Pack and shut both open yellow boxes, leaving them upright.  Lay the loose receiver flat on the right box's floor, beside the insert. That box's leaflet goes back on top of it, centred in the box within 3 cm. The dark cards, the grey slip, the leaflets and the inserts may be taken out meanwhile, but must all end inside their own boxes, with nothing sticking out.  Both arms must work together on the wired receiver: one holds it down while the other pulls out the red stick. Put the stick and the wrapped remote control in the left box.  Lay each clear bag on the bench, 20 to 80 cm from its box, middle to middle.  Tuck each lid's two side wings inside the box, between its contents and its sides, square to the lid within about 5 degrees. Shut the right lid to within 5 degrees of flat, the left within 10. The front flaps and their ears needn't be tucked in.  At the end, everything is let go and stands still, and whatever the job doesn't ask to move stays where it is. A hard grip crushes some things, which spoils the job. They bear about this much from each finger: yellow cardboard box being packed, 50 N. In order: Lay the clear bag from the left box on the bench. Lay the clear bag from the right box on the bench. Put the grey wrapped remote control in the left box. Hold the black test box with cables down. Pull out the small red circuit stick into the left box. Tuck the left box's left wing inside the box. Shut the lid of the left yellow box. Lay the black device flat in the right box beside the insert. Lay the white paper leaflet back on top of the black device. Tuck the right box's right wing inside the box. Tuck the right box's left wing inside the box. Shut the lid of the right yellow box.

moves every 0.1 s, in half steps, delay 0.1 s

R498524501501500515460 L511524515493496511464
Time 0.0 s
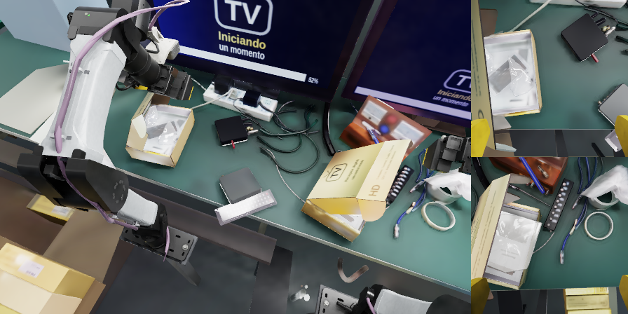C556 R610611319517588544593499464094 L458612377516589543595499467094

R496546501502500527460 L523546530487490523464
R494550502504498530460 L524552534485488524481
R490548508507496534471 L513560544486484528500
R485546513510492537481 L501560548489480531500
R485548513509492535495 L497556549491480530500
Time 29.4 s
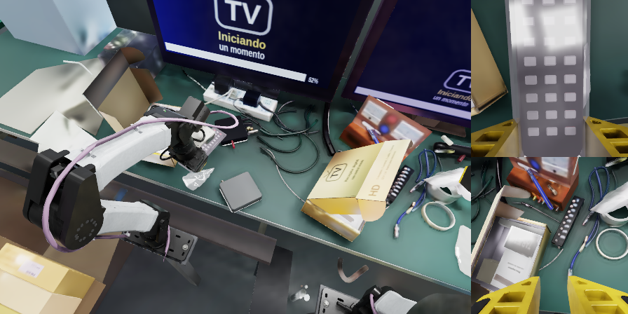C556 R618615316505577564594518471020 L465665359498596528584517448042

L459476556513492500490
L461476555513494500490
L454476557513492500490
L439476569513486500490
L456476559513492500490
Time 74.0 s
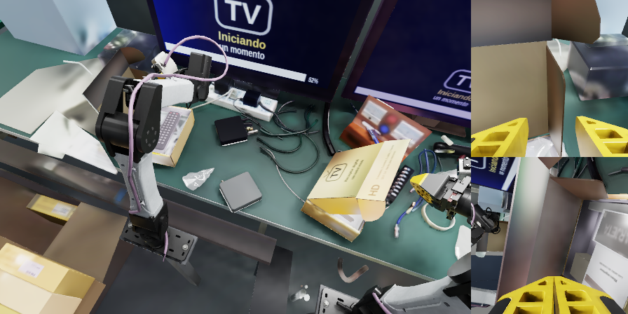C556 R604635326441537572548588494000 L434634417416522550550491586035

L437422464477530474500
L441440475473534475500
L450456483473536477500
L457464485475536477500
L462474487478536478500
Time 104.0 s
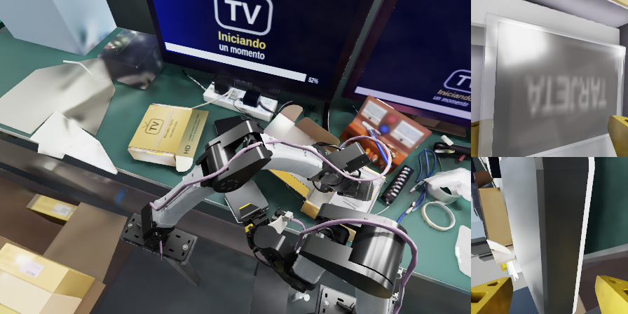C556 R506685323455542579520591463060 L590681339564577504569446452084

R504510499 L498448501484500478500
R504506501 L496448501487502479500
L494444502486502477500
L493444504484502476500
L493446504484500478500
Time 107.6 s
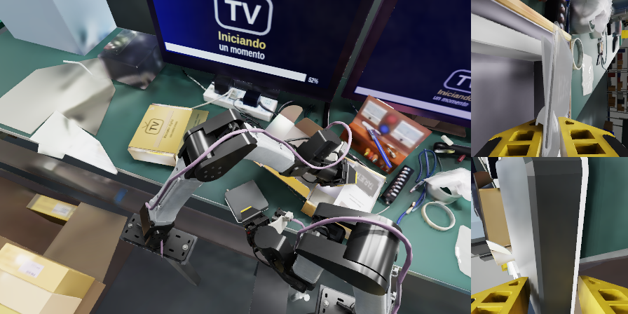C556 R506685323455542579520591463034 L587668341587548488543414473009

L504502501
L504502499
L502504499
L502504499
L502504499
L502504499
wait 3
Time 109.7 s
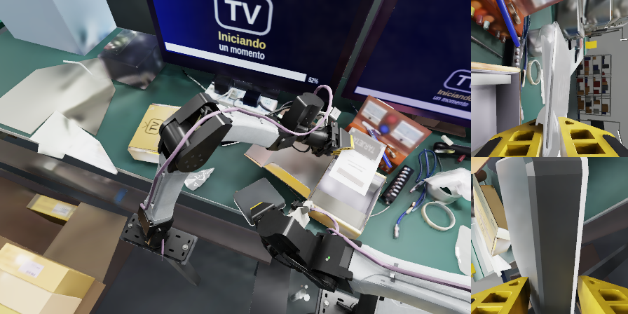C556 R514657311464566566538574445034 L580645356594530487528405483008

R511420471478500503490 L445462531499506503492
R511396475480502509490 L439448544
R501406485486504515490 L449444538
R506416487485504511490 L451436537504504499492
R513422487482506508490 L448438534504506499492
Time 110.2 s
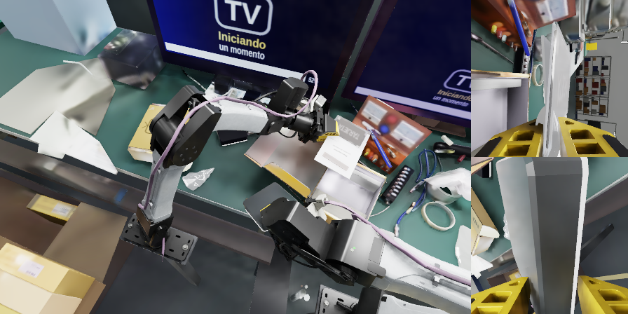C556 R520646305471579554546561435034 L572642367594531486529405486008

R513410489479506507490 L442436540502506499492
R501426496487506511490 L449448530
R507432496484504508490 L463460510
R516436492478504505490 L480472485503506501492
R522428501478504505490 L486476477503508501492
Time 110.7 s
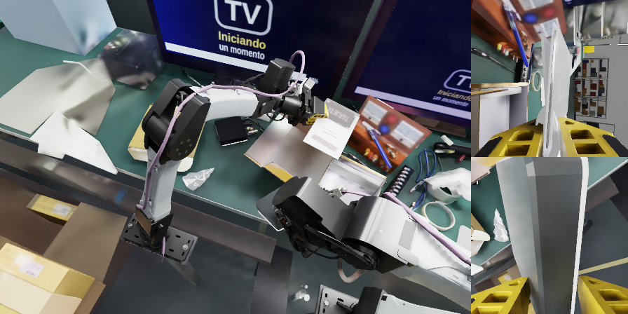C556 R527635302479588542548547426034 L565637376594530487529405487008

R522428503479504507490 L489472480504506499492
R529448505478500505490 L490470482504504499492
R534462506477498506490 L491472486
R540478512479496507490 L494480489
R541486516482494510490 L497496492
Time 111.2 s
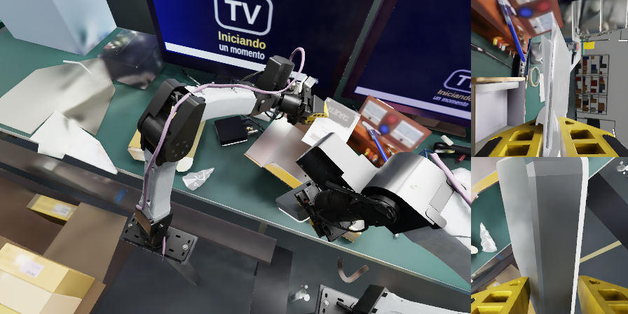C556 R538627303486595527547530417034 L564633374594530485528405485008

R540494520490492514490 L501510497
R537498523495490516490 L500512500
R535500529502486520490 L501510502
R535506530506484519490 L501510502
R539508534511482522490 L501510502
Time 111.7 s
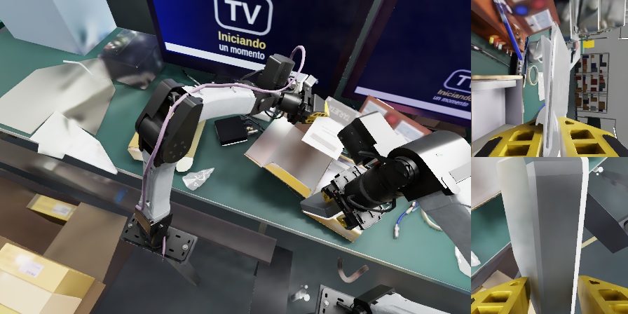C556 R552629305486598513546518413034 L564632374594530485528405484008

R538502538518482522490 L501508502
R542500545525480523490 L501510502
R545500553529476524490 L501508502
R548502562536472526490 L501508502
R551504572542470526490 L501508502
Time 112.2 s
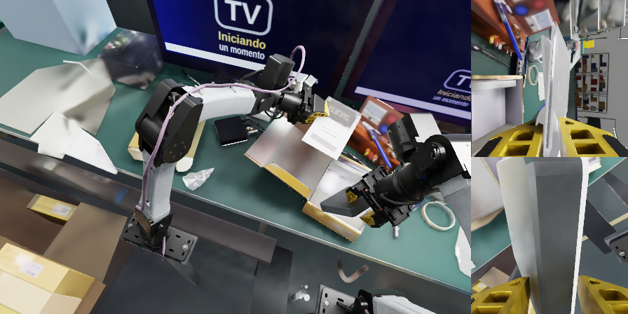C556 R567633307478597511548520415034 L564632374594530485528405484008

R531502568539472521490 L501508502
R531502574543472522490 L501508502
R535502579547472522490 L501508502
R549506585551474525490 L501508502
R554508587552472525490 L501508502
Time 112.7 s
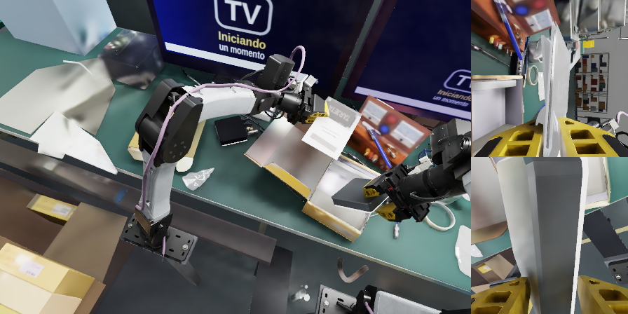C556 R578637312465592517554535423034 L564632374594530485528405484008

R556508591559468527490 L501506502
R556504593564468527490 L501506502
R540494582557476519490 L501504502
R532494578556478515490
R531494574554482511490
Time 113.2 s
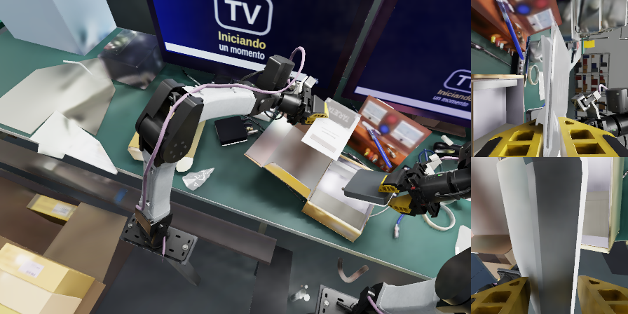C556 R590644320448582524556554437034 L564633373594531485528405485008

R532500572551486513490
R530500564544492511490
R519498557540496506490
R511496551535500503490
R507498546530502503490
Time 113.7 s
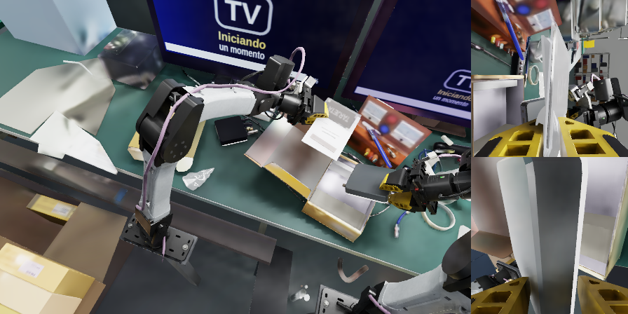C556 R594648324441576528558564450034 L564633374594530485528405485008

R504504539525504504490
R504506537523504505490
R504506537523506505490
R504506539523506505490
R504504539523506505490
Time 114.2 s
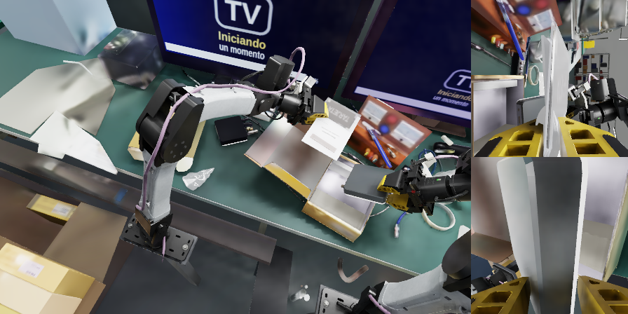C556 R594652325441575529559565452034 L564633374594530485528405485008

R504496539523506505490
R504492539521506508490
R504488539521506508490
R504488537521506508490
R504486537521506506490
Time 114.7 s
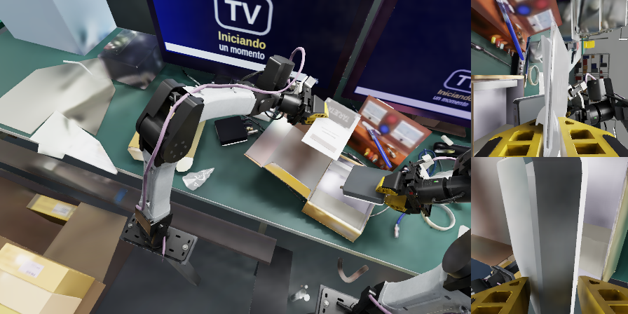C556 R594653325441575530559565453034 L564633374594530485528405485008

R504486537521506506490
R504488532519506506490
R502488525515504506490
R499492517510504505490
R499494509504502505490
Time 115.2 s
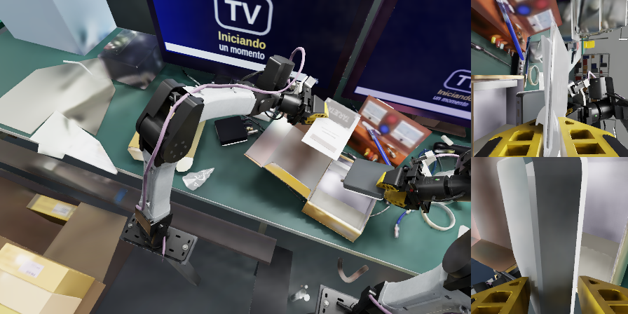C556 R594652329441572536558569457034 L564633374594530485528405485008

R499498504
hold
hold
hold
hold
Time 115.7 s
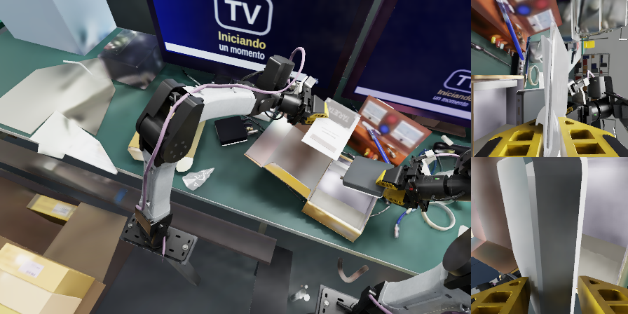C556 R594652330440570538556571457034 L564633374594530485528405485008

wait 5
R496520501494498487490
R491542503487498475490
R489558506483498468490
R485564505482496466490
R492550509491498472490
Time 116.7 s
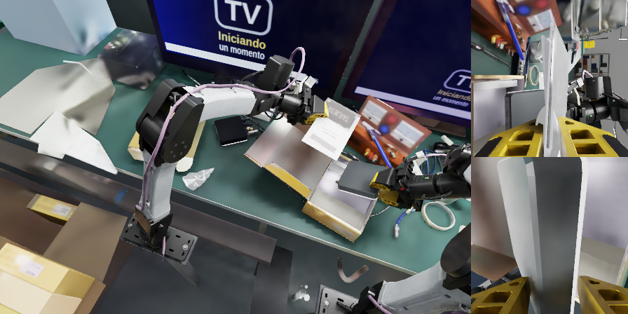C556 R592657330443576532561565454034 L564633374594530485528405485008

R499540511497502478490
R498534513501502483490
R494532515502502487490
R489534516504500488490
R486536515503500491490
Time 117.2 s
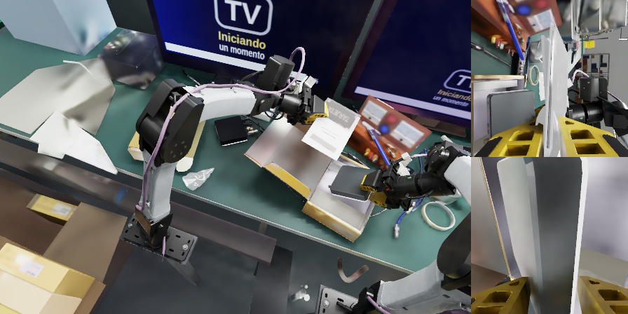C556 R589664332449581529565558451034 L564633374594530485528405485008

R488538515503500491490
R490536516504500492490
R494536515504500492490
R497530509502500493490
R496528508502500493490
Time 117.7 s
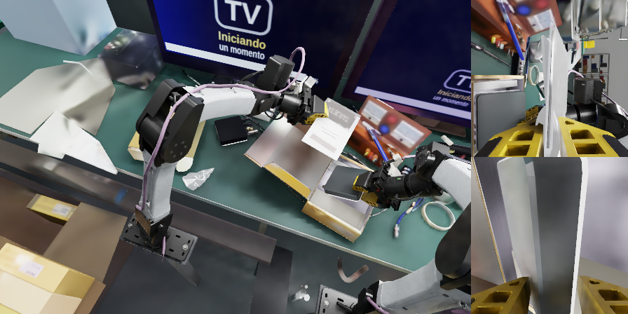C556 R586668334449581530565559452034 L564633374594530485528405485008

R494528508502500493490
R492530507
R492532507
R494530506
R496524506
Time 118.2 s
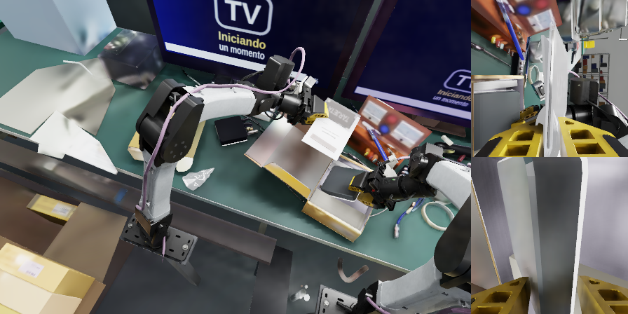C556 R585671335450581531565559452034 L564633374594530485528405485008

R499520504
R501518502
R501516502
R500516500
R500516500
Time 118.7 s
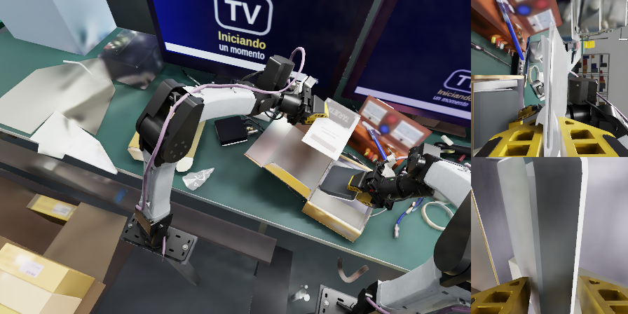C556 R585671336450581531565559452034 L564633374594530485528405485008

R499516498
R502510499
R503506501
hold
hold
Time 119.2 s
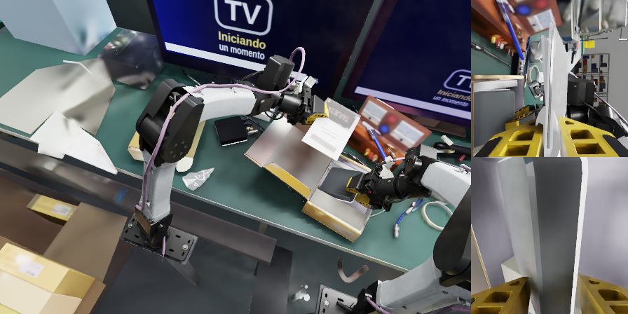C556 R585674336452582531567557453034 L564633374594530485528405485008

hold
hold
R499500498499500503514
R499500498499500503510
R497500499501500502509
R497498499
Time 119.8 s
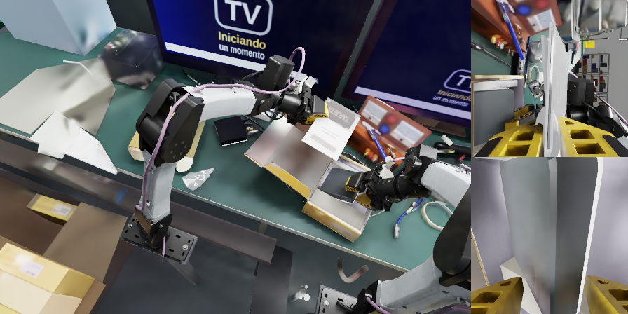C556 R585674336452582531567557453044 L564633374594530485528405485008

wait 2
R506486494
R513474489
R518462485
R523450486
R528436489
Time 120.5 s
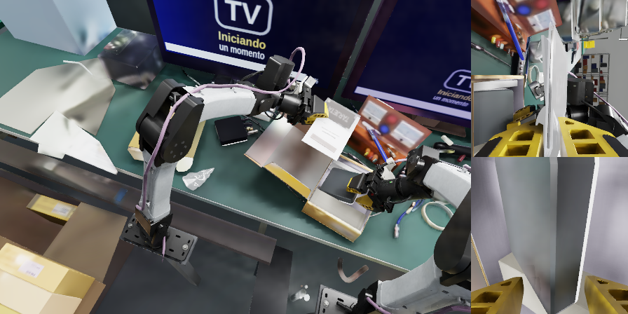C556 R586673334451582529566557451044 L564633374594530485528405485008

R530430484
R538412475
R541400465
R546388460
R542384455
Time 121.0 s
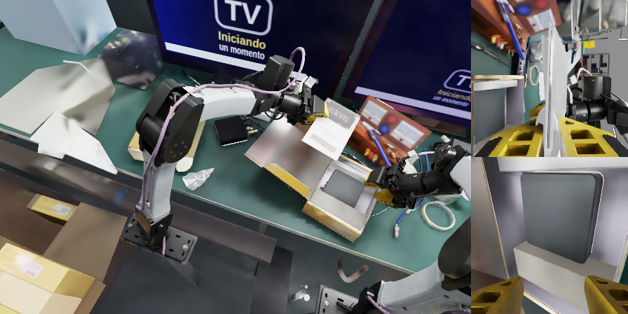C556 R594660333452582532566558452044 L564633374594530485528405485008

R520418458496494501500
R499452465495492504500
R486480471493494504500
R489484480496496501500
R494484487
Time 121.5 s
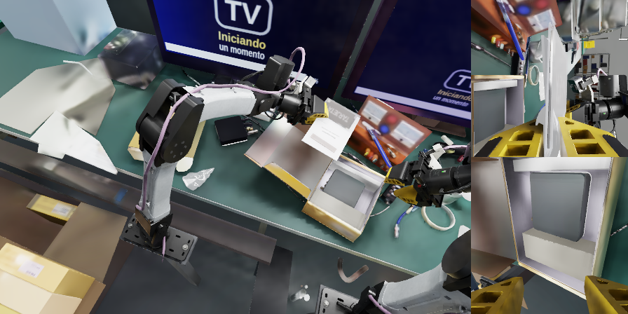C556 R599649329451582531566558452044 L564633374594530485528405485008

R497484491
R497486492
R501488496
R504492499
R504496501
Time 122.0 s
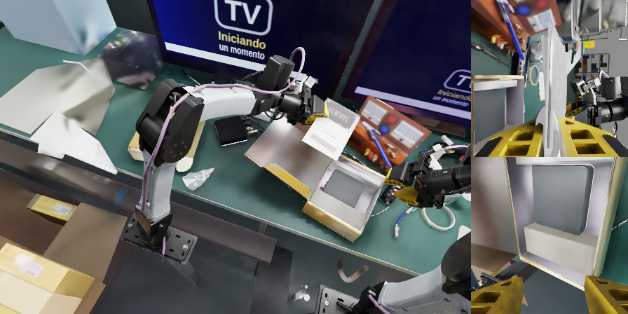C556 R598648327451582531566558453044 L564633374594530485528405485008

hold
hold
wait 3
L516514480501500502492
L533530460503500503492
L544540443
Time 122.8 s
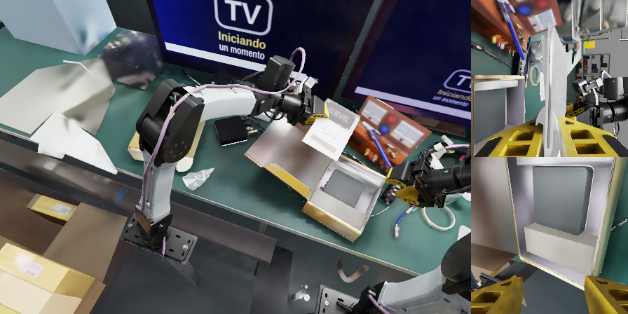C556 R598647327451582531567557453044 L565634373594531485529406485008

L553542438503500503492
L554542446505496503492
L553540455507494502492
L551540456507492502492
L553540455507492502492
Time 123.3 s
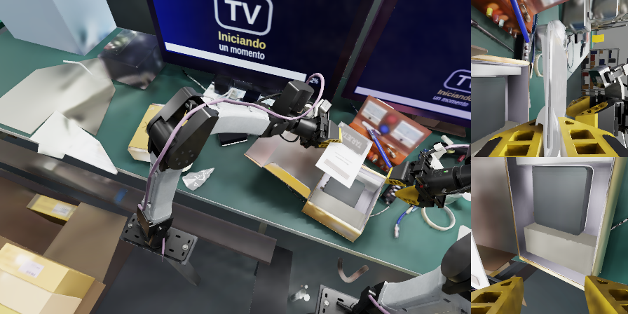C556 R598647327451582531567557453044 L574644358592536483533407483008

L552538453506494500492
L551544456508494504492
L548550459508494506492
L534538476508492504492
L523528494509492503492
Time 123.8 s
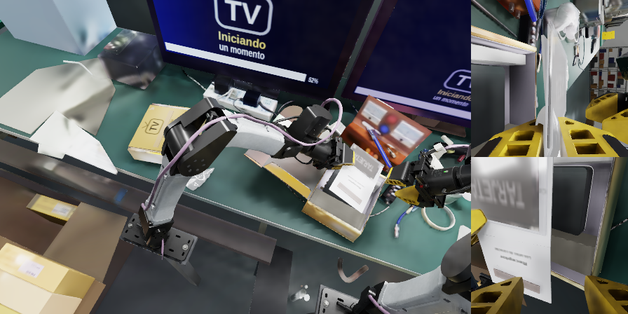C556 R598647327451582531567557453044 L583654346590541484537410480008

L515520508511494503492
L512524511512496504492
L511532509513498506492
L513532506512498504492
L513526506509498501492
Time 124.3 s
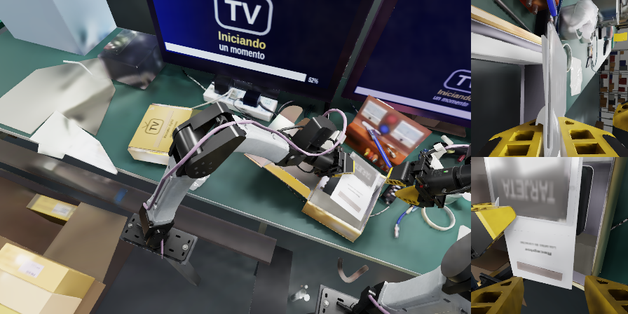C556 R598647327451582531567557453044 L584662345588546487543412477008

L513518502508500499492
L513508500508500497492
L513504500507500496492
L513504500506502494492
L513510500506502494492
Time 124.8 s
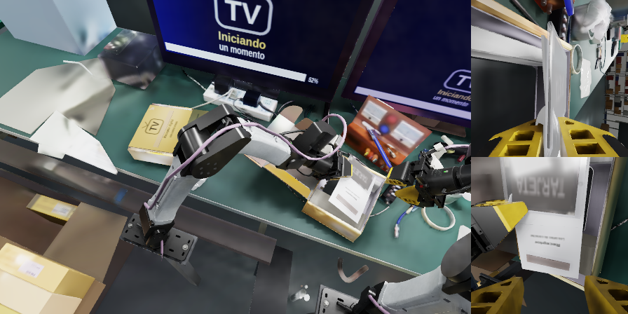C556 R599647327452582531567557453044 L584666345587548489545414476008

L510516499505502496492
L510516499
L508510497
L508504497
L507500496
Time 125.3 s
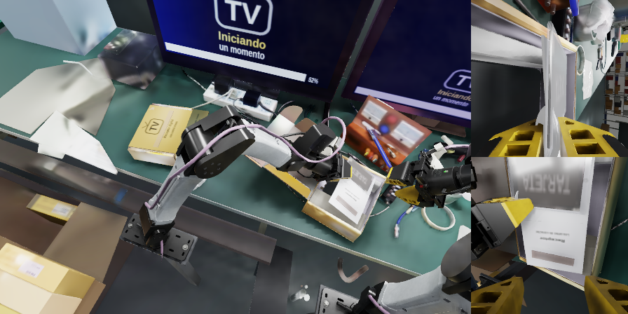C556 R599647327452582531567557453044 L585669346587548489544414476008

L505500496
L505500496
L506502498
L504502499
L502504499
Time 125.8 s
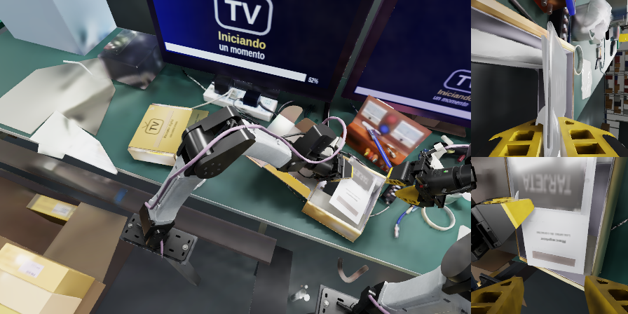C556 R599647327452582531567557453044 L586668345588547489543413475008

hold
hold
hold
hold
hold
L500500500500500500532
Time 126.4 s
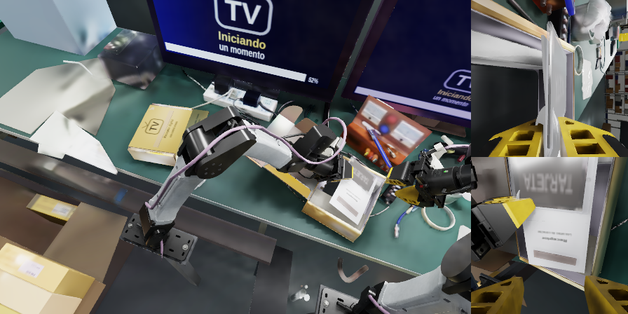C556 R599647327452582531567557453044 L586669345588547489543413474008

L500502500500500500532
L500502500500500500523
hold
hold
hold
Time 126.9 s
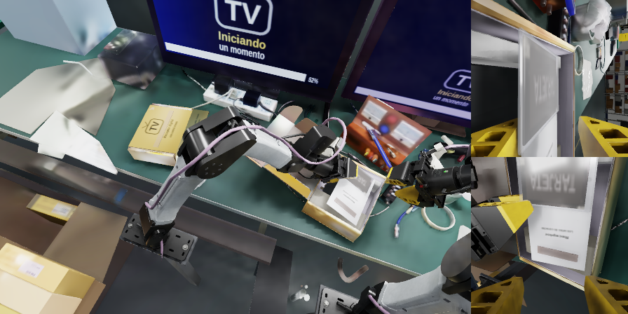C556 R599647327452582531567557453044 L586669345588546489542413474040

L494506502509500514500
L487512506517500526500
L484518508525500538500
L478520511530498545500
L475522513531498549500
L472524511532498551500
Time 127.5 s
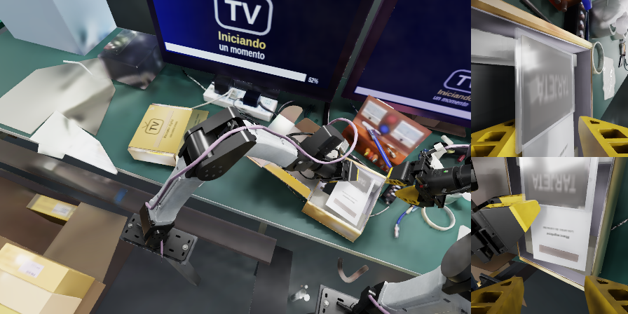C556 R599647327452582531567557453044 L586672345580560494554424463040

L461510511528498546500
L450500508524498541500
L435482507515498533500
L430454506512498523500
R492500520505486496500 L417430504508498518500
